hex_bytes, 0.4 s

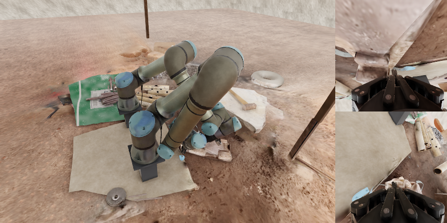R 104 856 775, -15 76 63, 39 -54 75, 0. L 162 856 773, -74 66 6, -12 -4 -99, 0. Camera 732, 0 60 80, 100 0 0

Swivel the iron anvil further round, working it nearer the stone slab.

7CF7DB8677D07E1803FFF8267AD84281A821813FF7
